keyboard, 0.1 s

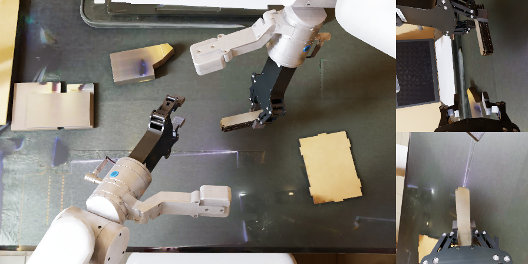R 86 775 241, -23 88 -43, -27 37 89, 18. L -49 742 236, 40 46 79, -3 87 -49, 38. Camera 856, -2 96 27, 100 2 0

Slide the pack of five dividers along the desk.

R> a3 r1 w1 e2 x15 L> d6 f1 w1 i1 e1 j1 x1
